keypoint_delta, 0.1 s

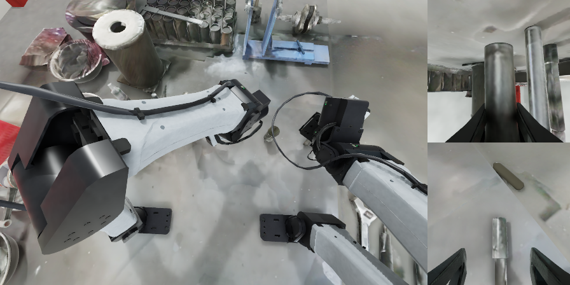R 318 460 192, 48 71 52, 73 1 -68, 61. L -76 422 239, -60 57 56, -68 0 -73, 26. Camera 540, -2 95 31, 100 2 0

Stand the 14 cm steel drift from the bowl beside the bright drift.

R500500500503500497497500503 L498543496516500516481501478
